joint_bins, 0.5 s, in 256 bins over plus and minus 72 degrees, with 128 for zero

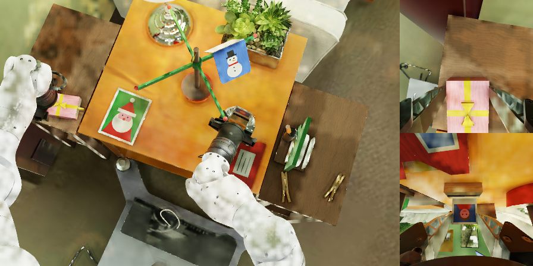R joints -29 -83 -37 -59 -69 32 51, 600 -42 75, 88 -6 -48, 7 100 2, 53. L joints 55 -46 -54 -40 -140 1 69, 399 533 14, -4 15 -99, 97 24 0, 72. Camera 224 -60 1336, 20 9 -98, 39 -92 0

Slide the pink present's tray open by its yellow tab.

127 127 127 130 127 129 128 29 128 128 128 128 128 128 128 72
